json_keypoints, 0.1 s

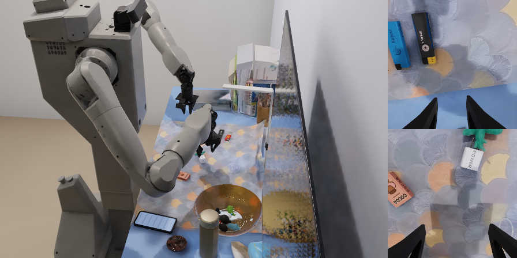R 409 18 107, -4 4 -100, 83 56 -1, 68. L 291 357 103, 1 0 -100, -97 25 -1, 30. Camera 497 -1544 1304, -7 82 -56, 100 9 0
{"right": {"points": [413.4, 13.1, 226.6, 372.3, -7.1, 107.3, 444.8, 42.6, 106.3]}, "left": {"points": [290.0, 357.1, 222.6, 266.5, 363.1, 102.5, 315.2, 350.4, 102.8]}}

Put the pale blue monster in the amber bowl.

{"right": {"points": [399.9, 79.2, 224.7, 358.1, 61.0, 105.1, 430.4, 113.2, 105.1]}, "left": {"points": [290.0, 357.0, 222.6, 265.9, 363.1, 102.4, 315.9, 350.0, 102.8]}}
